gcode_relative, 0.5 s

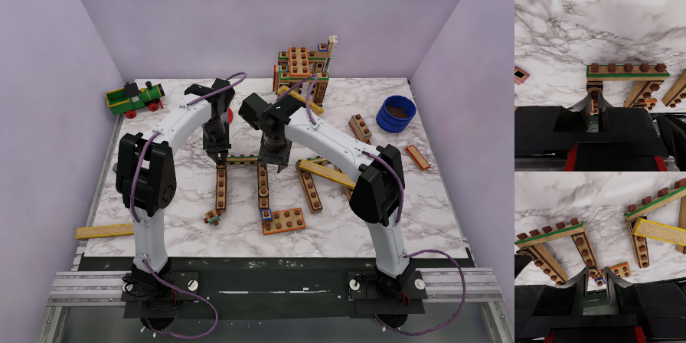R 313 -2 120, 25 -6 -97, -22 -98 0, 32. L 353 155 85, 6 -4 -100, 4 -100 4, 12. Camera -107 49 848, 48 -1 -88, -1 -100 0

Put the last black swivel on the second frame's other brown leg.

T1 G91 G1 X0.0 Y0.0 Z0.0 A0.0 B0.0 C0.0 S32.6
T2 G91 G1 X0.5 Y-0.6 Z-0.5 A-0.1 B0.0 C-7.6 S0.0
